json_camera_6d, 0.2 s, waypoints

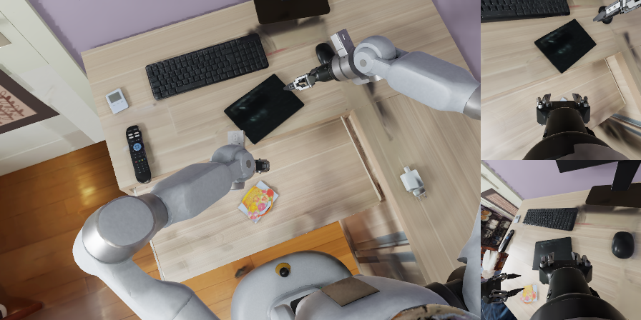R 156 -229 1234, -58 8 81, 70 -46 55, 59. L 37 20 1232, 20 2 98, 98 -3 -20, 73. Camera 1302, 1 -26 -97
{"right": {"position": [0.156, -0.229, 1.234], "rotation": [-0.417, -0.885, -0.207, 0.699, -0.458, 0.549], "gripper": 0.059}, "left": {"position": [0.037, 0.020, 1.232], "rotation": [-0.026, -0.999, 0.024, 0.980, -0.030, -0.196], "gripper": 0.073}}

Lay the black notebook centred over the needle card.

{"right": {"position": [0.157, -0.230, 1.234], "rotation": [-0.418, -0.884, -0.209, 0.698, -0.460, 0.548], "gripper": 0.058}, "left": {"position": [0.030, -0.013, 1.224], "rotation": [-0.189, -0.982, 0.006, 0.962, -0.187, -0.200], "gripper": 0.065}}
